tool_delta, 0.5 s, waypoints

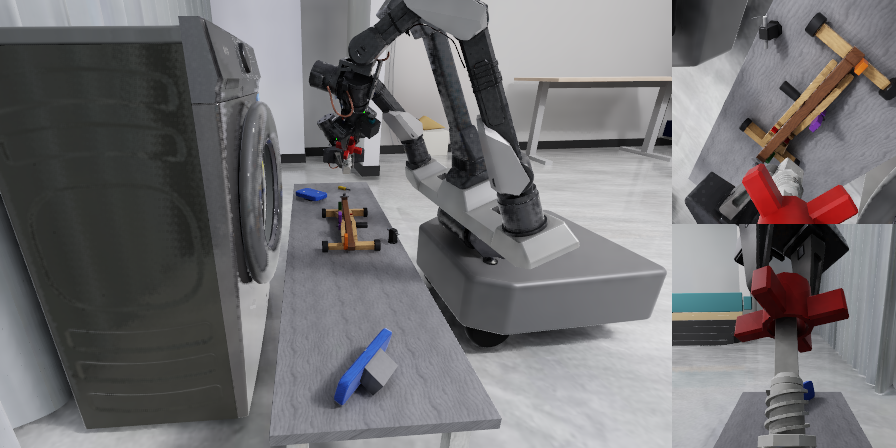R 27 234 1008, 8 17 -98, -100 -1 -8, 19. L 33 157 935, -5 77 63, -74 39 -54, 28. Camera 770, 0 37 93, 100 1 0

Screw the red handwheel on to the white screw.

R500500500500500500481 L500500513501501502472
